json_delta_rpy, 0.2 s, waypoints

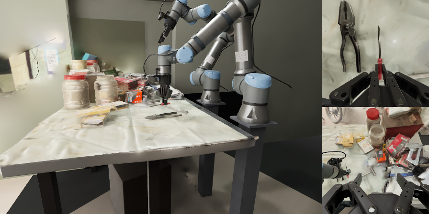R 380 -291 424, 50 0 -87, -1 -100 -1, 88. L 409 -21 56, -1 0 -100, 30 -95 0, 12. Camera 652 994 289, -20 -95 -24, -98 21 0

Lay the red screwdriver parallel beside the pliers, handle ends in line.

{"right": {"position": {"x": 0.0, "y": 0.0, "z": 0.1}}, "left": {"position": {"x": -2.0, "y": 0.4, "z": -18.0}, "rotation": {"roll": 0.0, "pitch": 0.0, "yaw": -1.4}, "grip": 0.00}}
